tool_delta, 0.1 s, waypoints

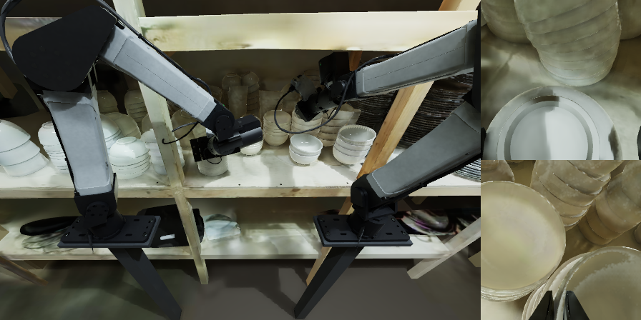R 210 257 625, -24 56 79, 76 -41 51, 9. L -89 341 513, -28 57 77, 93 -2 36, 97. Camera 427, 0 61 79, 100 -1 0

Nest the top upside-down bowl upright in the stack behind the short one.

R510506496499501506491 L491492506501499503501
